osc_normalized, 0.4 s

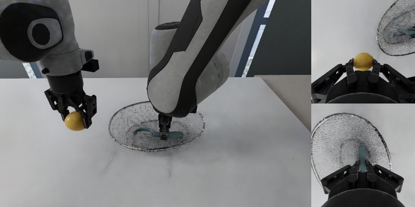R 388 -48 42, 0 0 -100, -100 9 0, 20. L 359 200 122, -10 2 -99, -28 -96 1, 56. Camera -2 -16 481, 77 -1 -63, 0 -100 1

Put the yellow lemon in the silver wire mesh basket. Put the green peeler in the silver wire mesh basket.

[-0.003, 0.006, -0.019, -0.006, 0.004, -0.008, 0.02, 0.004, 0.003, -0.006, 0.003, 0.001, 0.012, 0.62]
